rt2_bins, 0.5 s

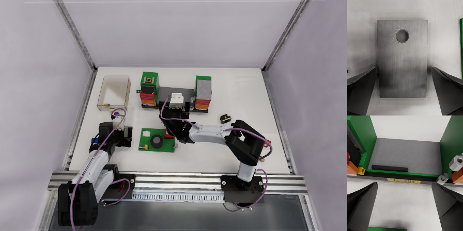R 342 19 149, 97 0 -23, 0 -100 2, 89. L 223 297 21, 69 -11 -71, -14 -99 1, 89. Camera -173 12 956, 50 1 -87, 2 -100 -1

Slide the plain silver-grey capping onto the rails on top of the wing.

0 127 125 129 127 128 128 0 128 128 130 128 127 128 165
